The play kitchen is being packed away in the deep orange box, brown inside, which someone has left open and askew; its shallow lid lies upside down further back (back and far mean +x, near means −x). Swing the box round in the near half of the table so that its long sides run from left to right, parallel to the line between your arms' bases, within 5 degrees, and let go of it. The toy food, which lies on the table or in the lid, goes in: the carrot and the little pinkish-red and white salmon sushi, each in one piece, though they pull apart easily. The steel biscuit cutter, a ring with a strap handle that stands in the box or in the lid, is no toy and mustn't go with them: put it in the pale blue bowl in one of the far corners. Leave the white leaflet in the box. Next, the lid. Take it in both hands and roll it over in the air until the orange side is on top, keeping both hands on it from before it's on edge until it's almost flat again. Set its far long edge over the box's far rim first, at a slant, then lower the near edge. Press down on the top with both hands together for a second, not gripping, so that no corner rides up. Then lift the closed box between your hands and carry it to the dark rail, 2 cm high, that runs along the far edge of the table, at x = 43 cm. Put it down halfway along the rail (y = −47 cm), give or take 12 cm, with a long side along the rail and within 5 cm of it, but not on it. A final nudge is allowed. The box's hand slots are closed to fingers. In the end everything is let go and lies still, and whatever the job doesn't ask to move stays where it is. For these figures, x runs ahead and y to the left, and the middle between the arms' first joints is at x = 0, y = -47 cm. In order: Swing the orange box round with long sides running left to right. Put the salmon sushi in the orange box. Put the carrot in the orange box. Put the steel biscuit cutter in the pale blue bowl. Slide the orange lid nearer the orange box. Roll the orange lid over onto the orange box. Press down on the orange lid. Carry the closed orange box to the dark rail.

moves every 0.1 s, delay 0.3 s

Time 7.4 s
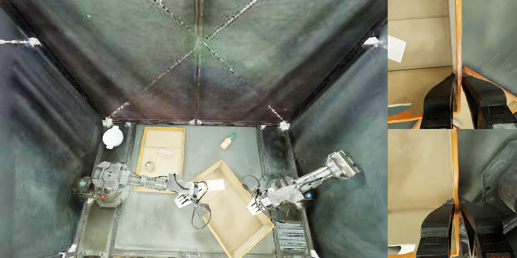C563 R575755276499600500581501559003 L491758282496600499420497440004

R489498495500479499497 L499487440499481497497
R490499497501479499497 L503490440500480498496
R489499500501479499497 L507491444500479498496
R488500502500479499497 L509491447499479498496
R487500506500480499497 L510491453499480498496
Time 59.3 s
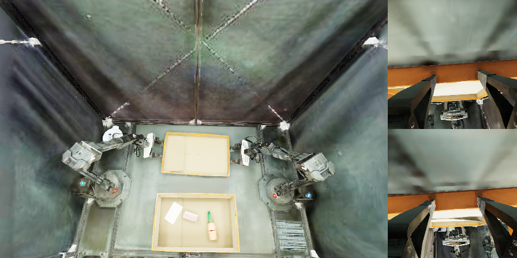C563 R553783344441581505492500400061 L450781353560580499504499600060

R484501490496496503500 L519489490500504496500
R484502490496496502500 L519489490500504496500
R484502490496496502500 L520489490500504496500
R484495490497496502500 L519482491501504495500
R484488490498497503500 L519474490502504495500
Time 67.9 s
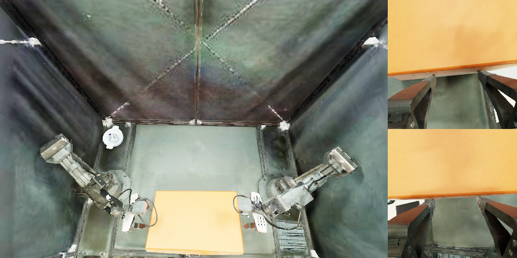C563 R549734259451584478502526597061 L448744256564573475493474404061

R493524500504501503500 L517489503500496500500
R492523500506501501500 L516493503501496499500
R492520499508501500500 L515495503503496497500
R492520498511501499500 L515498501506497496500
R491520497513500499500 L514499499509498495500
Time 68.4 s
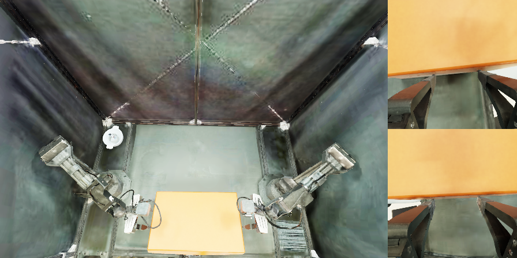C563 R550740259445581480500524597061 L449745255559577477494475403061

R491520498515500499500 L514499499511498496500
R491520497516500499500 L514498499511498495500
R492519497515500499500 L514498498510498495500
R492516497513500500500 L513498497508498496500
R493515497510500499500 L511499497506499496500
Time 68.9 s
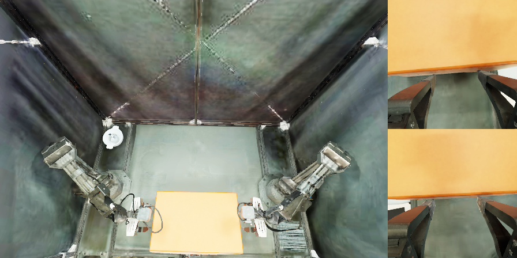C563 R551746258445583490500512599061 L449749255558580488496487401061

R495516497508500499500 L509501497504499497500
R496515497507500498500 L507501497503500498500
R497516497507499498500 L506501498502500498500
R497514499506500498500 L506498498
R497513499505500498500 L506497498
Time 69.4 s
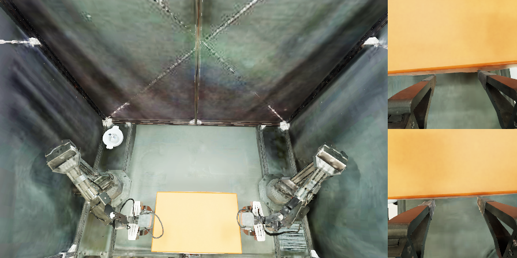C563 R551750258446584499500500600061 L449754254558581497497499400061

R496512499504500498500 L506497499
R496512500504500498500 L506497499
R497512500504500498500 L506497499
R497512499504500498500 L506497499
R496511499504500498500 L506497499
R497512500505500498500 L506497499
R500513500504500498500 L503496500500500499500
R503514500503500499500 L499494501500500500500
R506514500503500499500 L497492501499501502500
R508513500503501499500 L495488501
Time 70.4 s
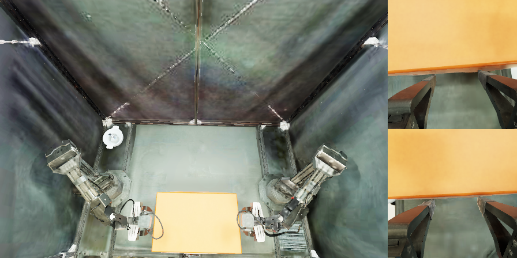C563 R551751257445584501499499600061 L449754254559581498497499400061

R505505500503501498500 L499481498
R501498501504501497500 L503475496
R497493500504501497500 L506474495
R493490498503501498500 L508473495
R485497498502501498500 L516481495
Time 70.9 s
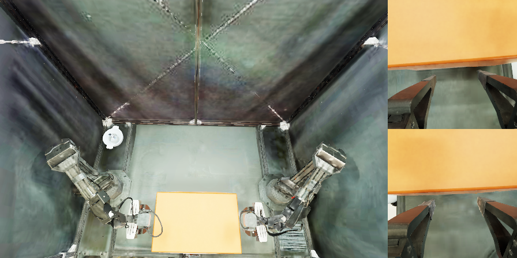C563 R553750257444583500499499600061 L447752256556583498498499400061

R479504500502502497500 L523487496
R475510500502502497500 L527493496
R474513499503502497500 L528495495
R481516498503501497500 L521498494
R488519498503501497500 L513501494
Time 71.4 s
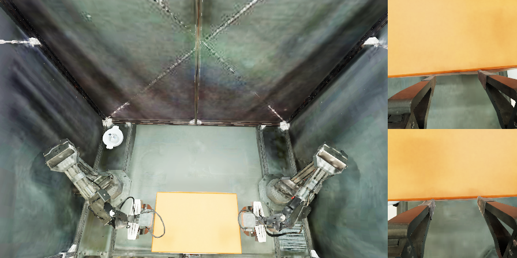C563 R549745257444583500498499600061 L451746256556583498498499400061

R493521498502501497500 L508503494
R496523499503501496500 L507505495
R499526503504502495500 L504508498500500500500
R502528505505503494500 L501510500501500502500
R503528505505503493500 L499512501502500502500
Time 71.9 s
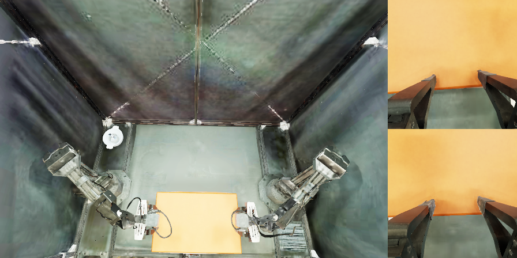C563 R543747256443582499498500600061 L457748255556583497497498400061

R505531507506502492500 L497514502502500503500
R505530506506502492500 L498513501502500503500
R505529507506502492500 L498513501502500503500
R505529507506502492500 L498513502502500503500
R505529507507502492500 L498513501502500503500
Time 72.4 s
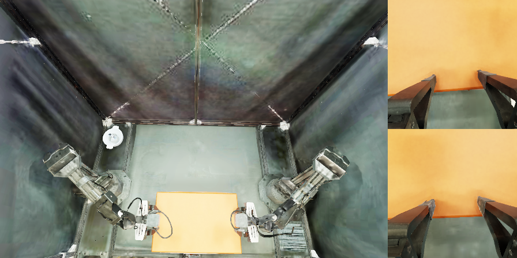C563 R543748256443582498498501600061 L458749255557582497497498400061

R505529507506502492500 L498513501502500503500
R505529507506502492500 L498513501502500503500
R505529506506502492500 L498512501502500503500
R505529507506502492500 L498512501502500503500
R505529507506502492500 L498513502502500503500
R505529507506502492500 L498513502502500503500
R505529507506502492500 L498512501502500503500
R505529507506502492500 L498513502502500503500
R505529507506502492500 L498513502502500503500
R505529507506502492500 L498512501502500503500
R505529507507502492500 L498512501502500503500
R505529507506502492500 L498513502502500503500
R504521505506502493500 L498504501501500502500
R504513504505502494500 L499495499500500501500
R505506503505501495500 L497488498500500500500
R505499501504501497500 L496481498499500498500
R515500499503501498500 L487483496498501497500
R524502496 L478486494498502497500
R529509496503500498500 L472493495499502498500
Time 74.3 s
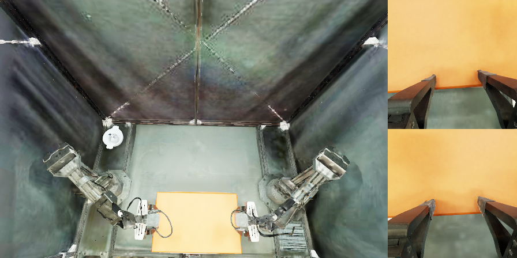C563 R544747258444583501500499600061 L456748256555584499499500400061

R529514499504500497500 L471498496
R518523501505500498500 L483507497500502497500
R508530502505501500500 L493515498500502496500
R502543503505501502500 L501528498500502494500
R500553503505500503500 L503538497500503493500
